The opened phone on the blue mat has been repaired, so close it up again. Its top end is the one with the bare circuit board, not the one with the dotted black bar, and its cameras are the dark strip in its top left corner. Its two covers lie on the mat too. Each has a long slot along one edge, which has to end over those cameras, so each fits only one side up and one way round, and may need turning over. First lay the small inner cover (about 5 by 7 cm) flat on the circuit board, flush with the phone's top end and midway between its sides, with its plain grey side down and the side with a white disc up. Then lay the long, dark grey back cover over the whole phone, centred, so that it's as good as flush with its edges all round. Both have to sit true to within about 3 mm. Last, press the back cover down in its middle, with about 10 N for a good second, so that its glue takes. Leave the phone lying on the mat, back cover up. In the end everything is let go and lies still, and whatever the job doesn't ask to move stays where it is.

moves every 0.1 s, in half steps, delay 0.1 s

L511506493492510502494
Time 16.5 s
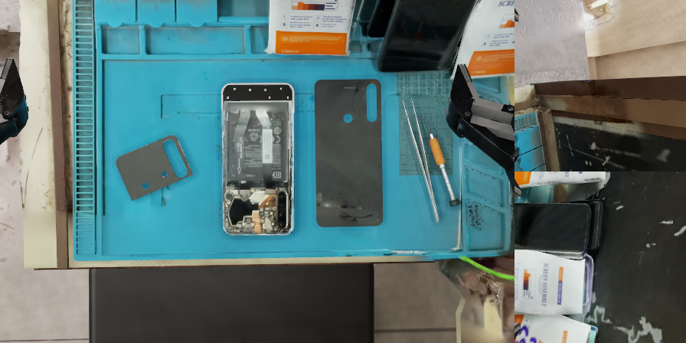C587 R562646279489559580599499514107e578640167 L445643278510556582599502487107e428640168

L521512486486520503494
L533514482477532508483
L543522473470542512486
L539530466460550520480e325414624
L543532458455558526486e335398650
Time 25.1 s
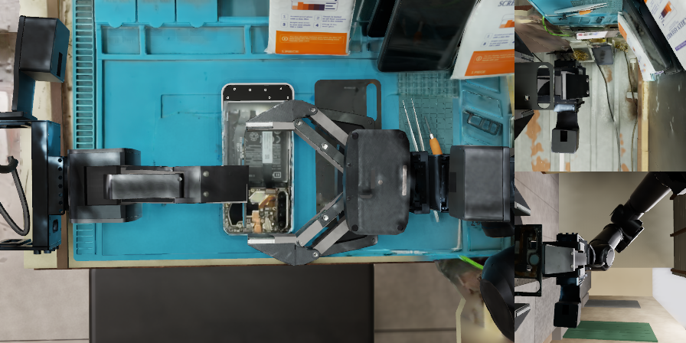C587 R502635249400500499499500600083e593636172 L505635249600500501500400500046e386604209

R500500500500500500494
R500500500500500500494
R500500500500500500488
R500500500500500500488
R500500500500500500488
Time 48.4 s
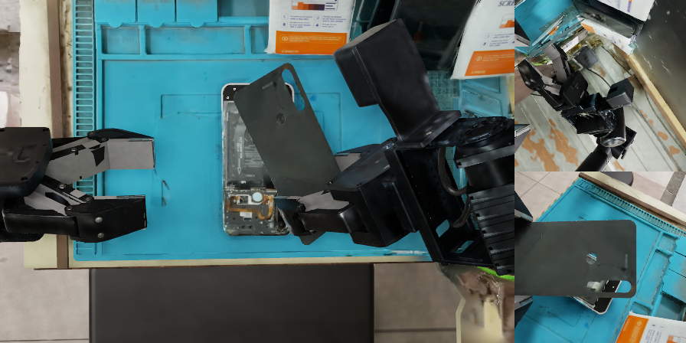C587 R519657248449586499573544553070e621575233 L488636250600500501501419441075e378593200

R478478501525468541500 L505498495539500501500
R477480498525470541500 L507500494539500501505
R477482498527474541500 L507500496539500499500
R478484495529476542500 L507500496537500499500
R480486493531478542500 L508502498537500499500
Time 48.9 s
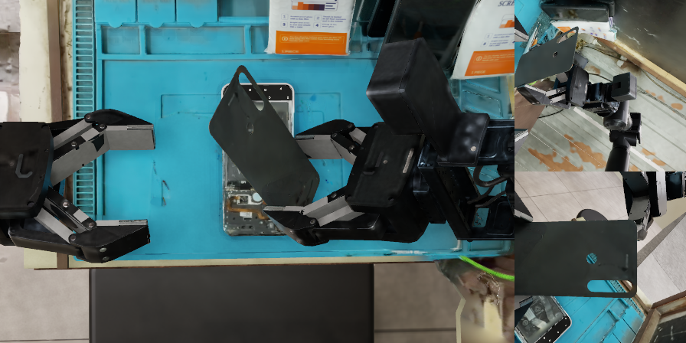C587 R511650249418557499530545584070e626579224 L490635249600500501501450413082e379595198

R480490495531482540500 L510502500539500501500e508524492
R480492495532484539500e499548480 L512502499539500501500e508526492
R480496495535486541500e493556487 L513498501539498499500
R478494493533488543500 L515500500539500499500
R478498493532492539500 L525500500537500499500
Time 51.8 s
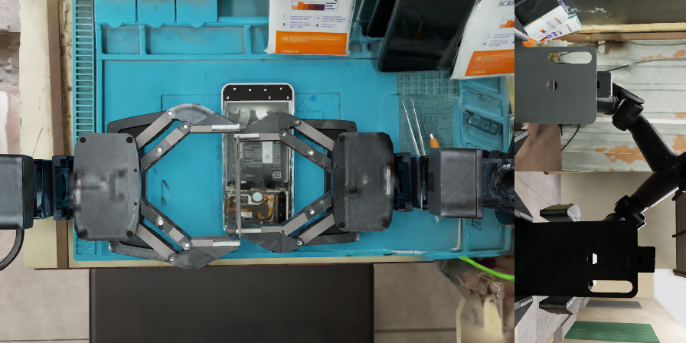C587 R501644249400500498498500600070e620600223 L506635249600500501501500400081e386609201

L500500500500500500488
L500500500500500500488
L500500500500500500488
L500500500500500500490
L500500500500500500494
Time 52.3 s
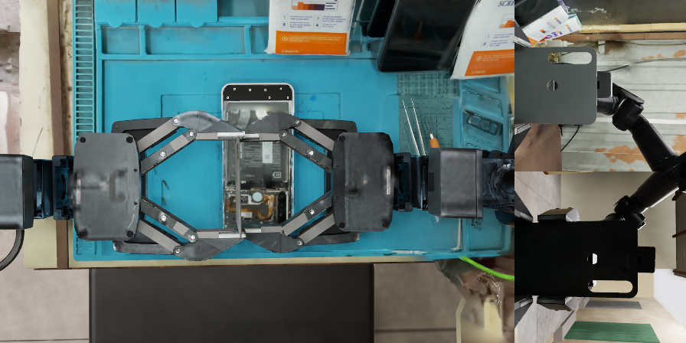C587 R501644249400500498498500600070e620600223 L506635249600500501501500400070e386609201

L500500500500500500494
L500500500500500500494
L500500500500500500504
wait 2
R500500500500500500514
R500500500500500500512
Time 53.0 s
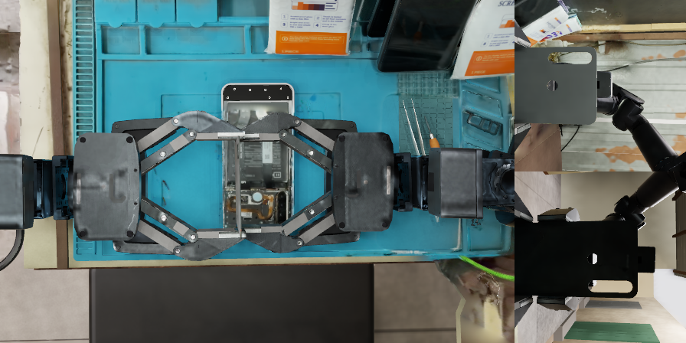C587 R501644249400500498498500600072e620600223 L506635249600500501501500400070e386609201

R500500500500500500509
hold
hold
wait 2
R527500500
R554500501
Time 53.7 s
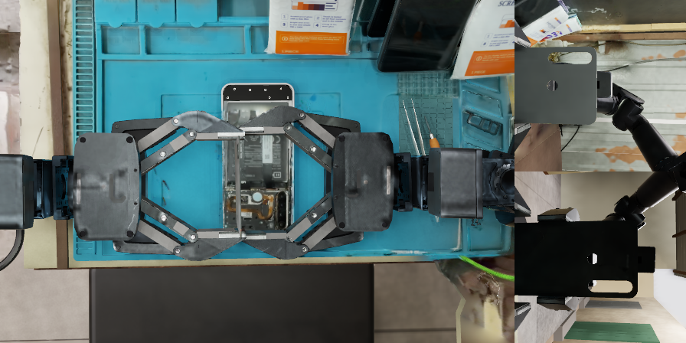C587 R502643249400500497497500600081e621599222 L506635249600500501501500400070e386608201

R596504503 L490506502508500508500
R620506503 L481512505516500515500
R604508505 L480516509528502528500
R571508503 L484520512539504540500
R533504500e511496477 L489512513544510543500
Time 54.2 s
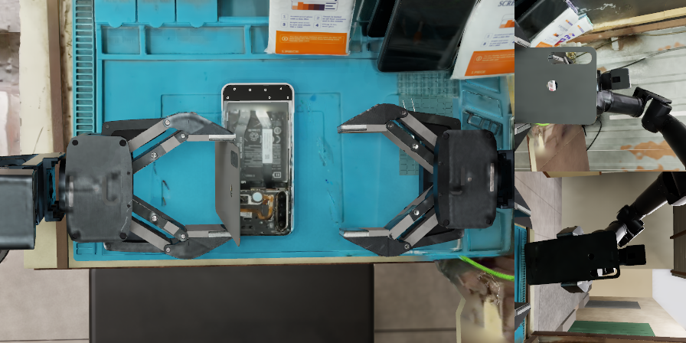C587 R525643250400500498498500600081e628593214 L503640250598520501497518402070e384604202

R512504499e505502486 L491512513541512541500
L493512512541516541500
L494514510539518542500
L498512509537522540500
L500512506535524541500
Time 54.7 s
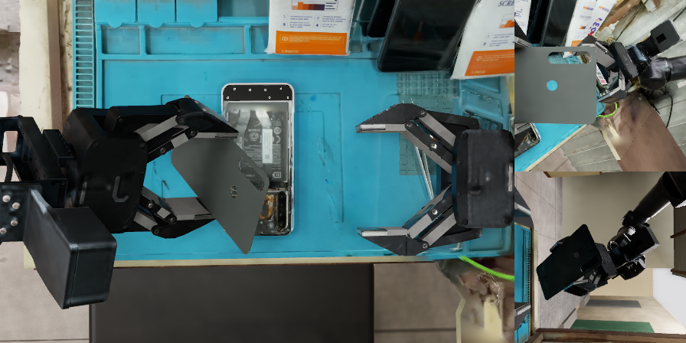C587 R526644250400500498498500600081e629593212 L501645252583556501470546416070e384600208

L500514508533526541500
L501516506531530540500
L502518508529534540500
L502518508525534541500
L500522510522536540500e545518557
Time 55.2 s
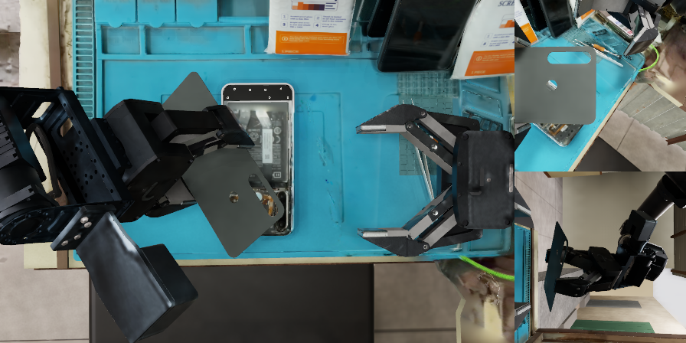C587 R526644250400500498498500600081e629593212 L500651254555584501431546444070e391603220

L499524511520536540500e549514556
L499528511516538541500
L500528510515540542500
L500534515511542543500
L500540515506542542500
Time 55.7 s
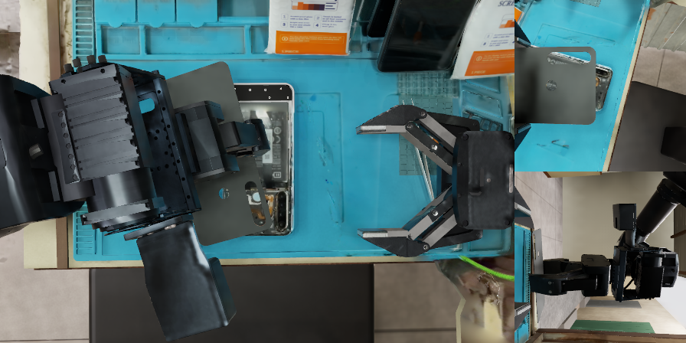C587 R526644250400500498498500600081e629593212 L499657256523597500406523476070e403605233

L500560518504534534500
L500578518503526528500
L496574509500514516500
L497560505499504504500
L496534501e503500503
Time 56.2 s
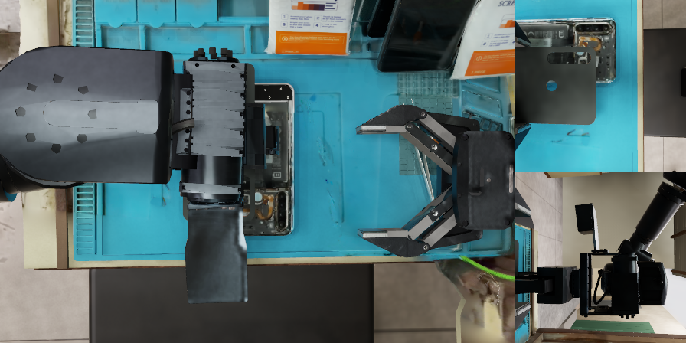C587 R526644250400500498498500600081e629593212 L499673259501600500400501499070e416605243

L497514497e501494506
hold
hold
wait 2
L514500497
L525500492
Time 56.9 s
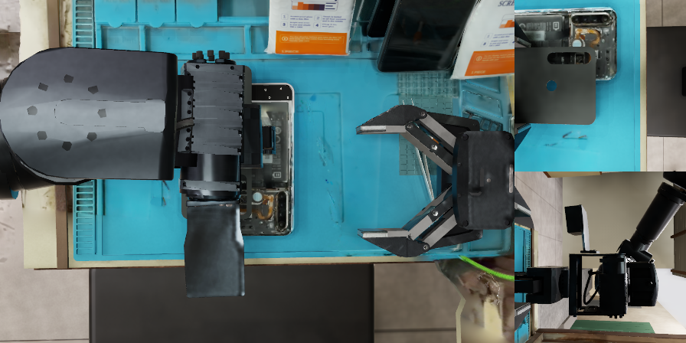C587 R526644250400500498498500600081e629593212 L500676259501600500400501499070e417606243

L530506486500502502500
L528510487
L526508487
L518506491
L515506494e515496509
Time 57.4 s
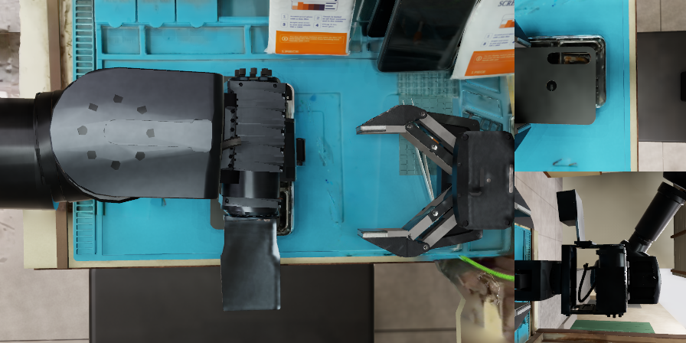C587 R526644250400500498498500600081e629593212 L507677256500600500400500500070e423607244

L507506496e509490510
L504506499
L504508499
L508510498
L508510498
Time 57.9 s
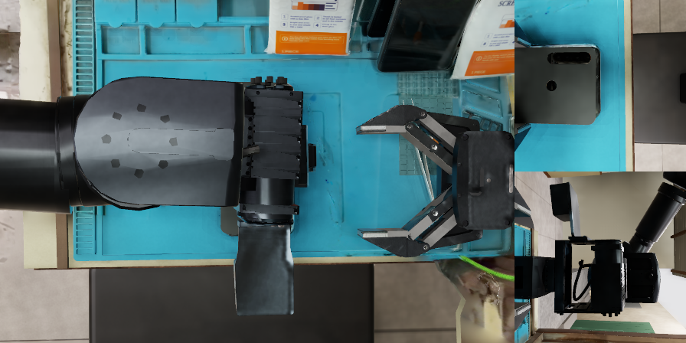C587 R526644250400500498498500600081e629593212 L509678255500600500400500500070e425607246

L504508499
L500508500
L498506500
hold
hold
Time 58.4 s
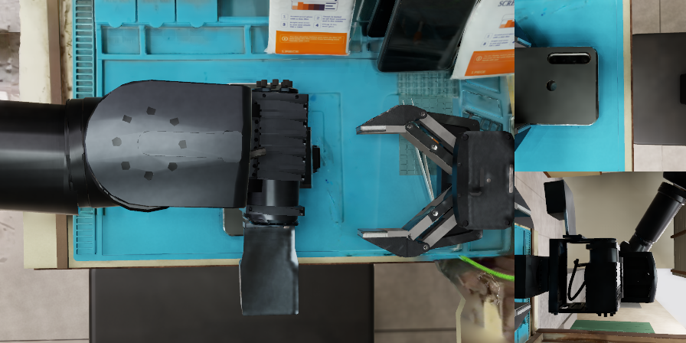C587 R526644250400500498498500600081e629593212 L510679255500600500400500500070e426608246

hold
L498502500500502500514
L500500500500502500513
L498500500500500500509
hold
hold
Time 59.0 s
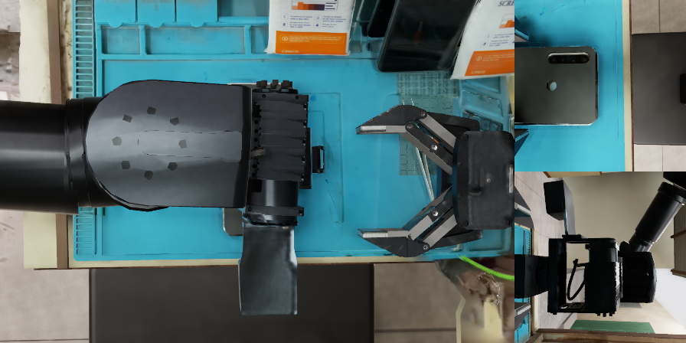C587 R526644250400500498498500600081e629593212 L510680254500600500400500501081e426608246

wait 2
L500494500
L500490500
L500484502500500500494
L500482502500500500494
L500484502500500500488
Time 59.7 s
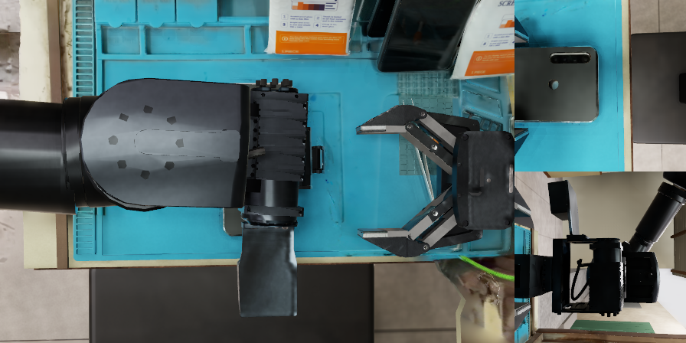C587 R526644250400500498498500600081e629593212 L510677254500600500400500501077e426607246

L500486502500500500488
L500490502500500500488
L500494500500500500488e500486508
L500498500500500500488e500484508
L500500502502500500488
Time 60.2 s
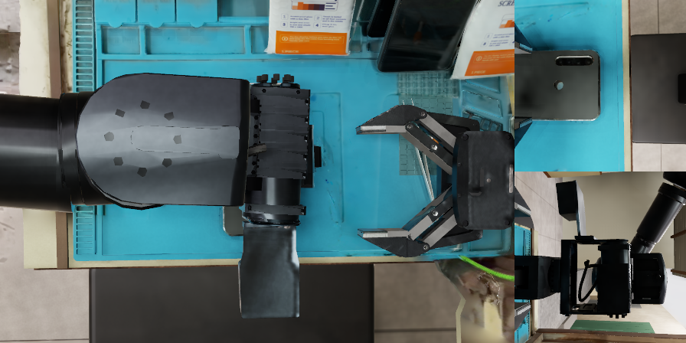C587 R526644250400500498498500600081e629593212 L510675255500600500400500501058e426605247

L502500500500500500488
L501500498500500500488
L501500498500500500488
L502500500500500500488
L500500500500500500488
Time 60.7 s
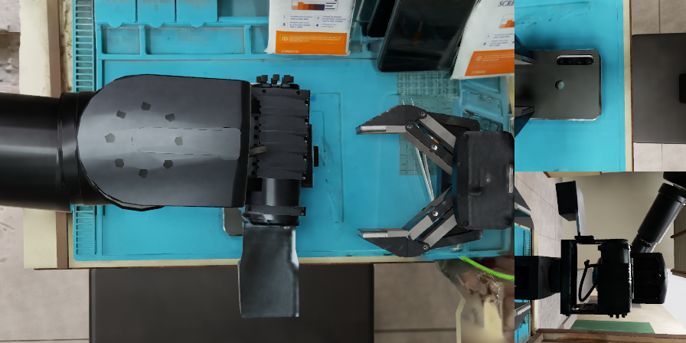C587 R526644250400500498498500600081e629593212 L510675255500600500400500501040e426605247

L500500500500500500488
L500500500500500500488
L500500500500500500488
L500500500500500500488
L500500500500500500488
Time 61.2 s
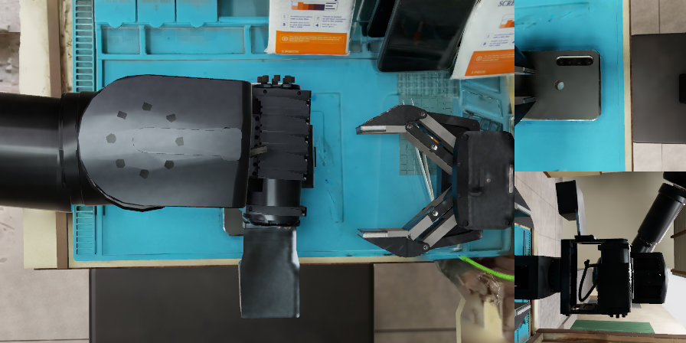C587 R526644250400500498498500600081e629593212 L510675255500600500400500501018e426605247

L500500500500500500490
L500500500500500500492
hold
hold
hold
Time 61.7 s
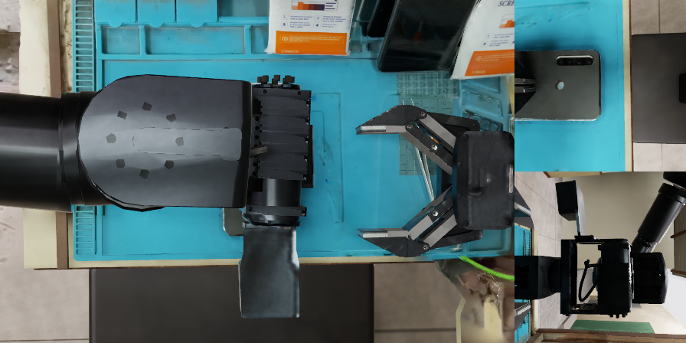C587 R526644250400500498498500600081e629593212 L510675255500600500400500501002e426605247

hold
L500500500500500500505
L500504500500500500505
L500508500
L500508500
L500508500
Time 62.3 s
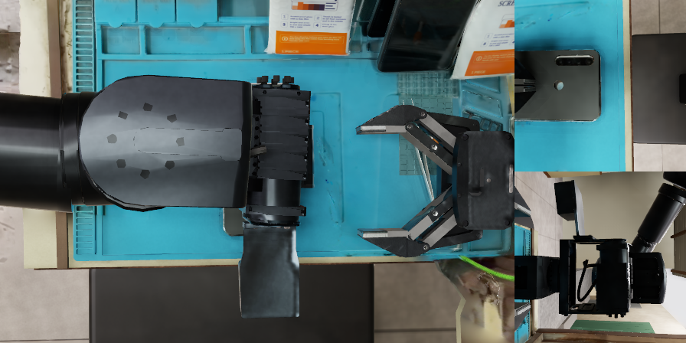C587 R526644250400500498498500600081e629593212 L510676255500600500400500501002e425604247

L500508500
L500508500
L498508500
L498508500
L498508499
L498508499
L498508499
L498508499
L498508499
L498508499
L498508499
L498508499
L498506499
L498506499
L498506499
L498506499
L498506499
L498506499
L498506499
L498506499
L498506499
L498506499
L498504499
L498504499
L498504499
L498504499
L498504499
L498504499
L498504499
L498504499
L498504499
L498504499
L498504499
L498504499
L498504499
L498504499
L498504499
L498504499
L498504499
L498504499
L498504499
L498504499
L498504499
L492480500
L484454500
L458430504502500500516
L433422504501500498516
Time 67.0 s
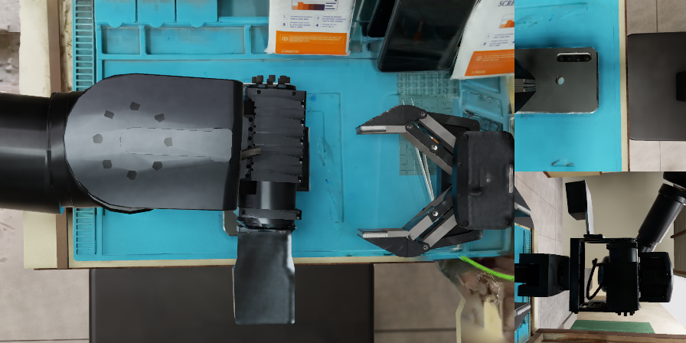C587 R526644250400500498498500600081e629593212 L507671254499600499400499501004e423602247

L427438504502498500532
L433456504502498500524e436452483
L438468501500500500537e442454483
L437472505502500501526
L441478502502498500537
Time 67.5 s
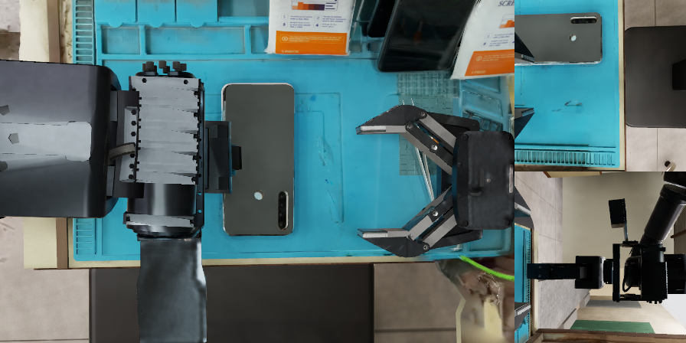C587 R526644250400500498498500600081e629593212 L491658254500600499400500500051e407592243

L445480501500498500526
L466486502500498500516
L472488503502500500523
L469490499502500500519
L469490501500498500513
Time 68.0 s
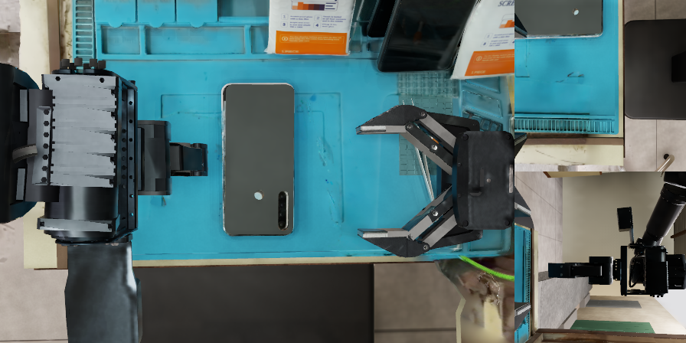C587 R526644250400500498498500600081e629593212 L480655254500600500400500499092e397588237

L478492501e483480490
L482494502502500500507e485480491
L482496500502500501507
L484496500500500500505
L485496500
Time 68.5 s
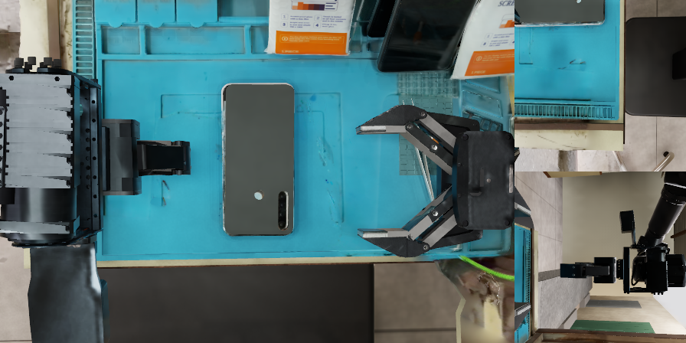C587 R526644250400500498498500600081e629593212 L475653254500600500400500498106e393584234

L486496501
L488496501
L490498500
L494498501
hold
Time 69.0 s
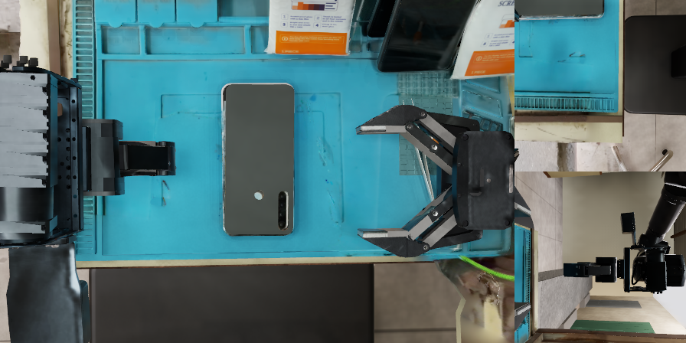C587 R526644250400500498498500600081e629593212 L472653254500600499400500498106e391583232

hold
hold
hold
hold
hold
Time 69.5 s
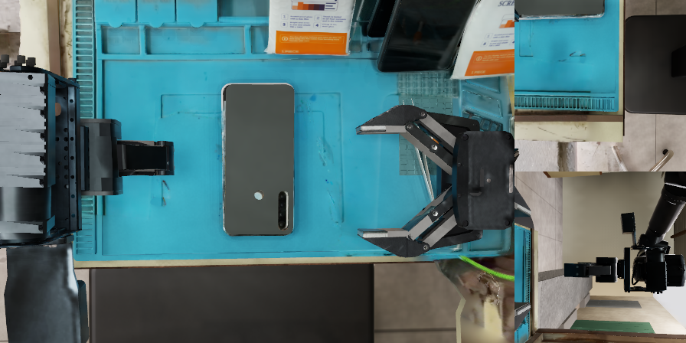C587 R526644250400500498498500600081e629593212 L472653254500600500400500498106e391583232

hold
hold
hold
hold
hold
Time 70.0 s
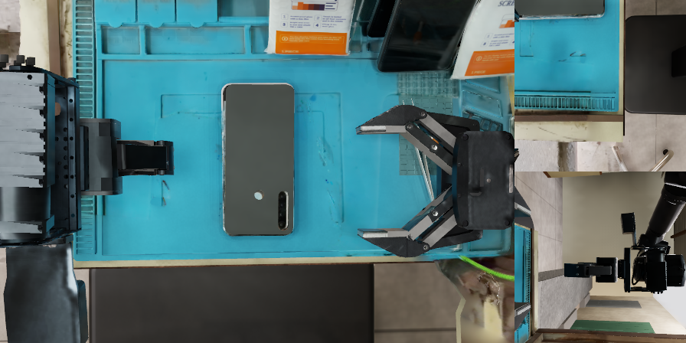C587 R526644250400500498498500600081e629593212 L472653254500600500400500498106e391583232

hold
hold
hold
hold
hold
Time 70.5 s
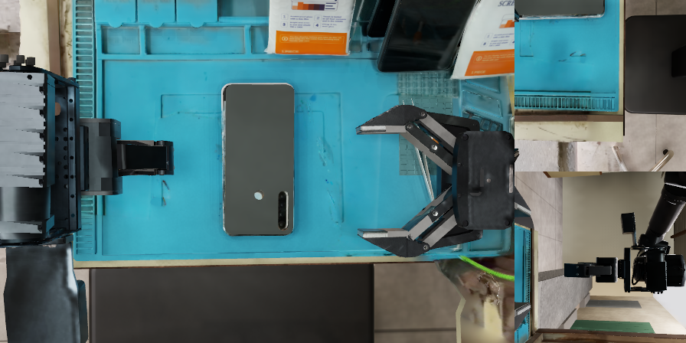C587 R526644250400500498498500600081e629593212 L472653254500600500400500498106e391583232

done
